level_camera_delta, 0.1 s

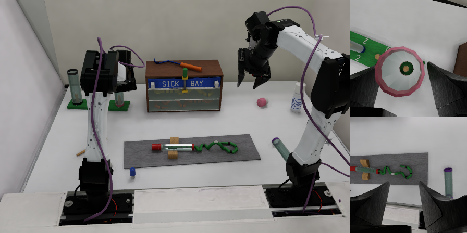R 244 575 1080, -18 83 53, 98 19 5, 53. L -239 735 1325, -28 51 81, 95 2 32, 77. Camera 822, 0 55 84, 100 0 0

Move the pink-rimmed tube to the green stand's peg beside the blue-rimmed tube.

R500500500500500500501 L500500500500500500496
